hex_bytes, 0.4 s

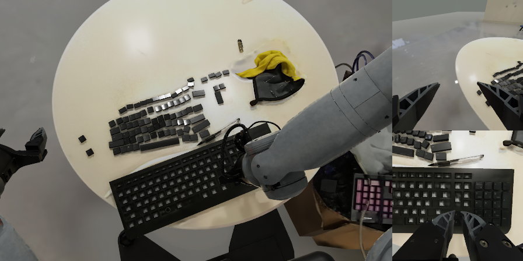R 112 763 200, -9 97 22, 93 0 36, 13. L -378 651 259, -3 57 82, 100 3 2, 79. Camera 798, 0 93 38, 100 0 0

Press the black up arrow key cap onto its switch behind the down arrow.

8087F881C80180B807FFF800800800800800800000
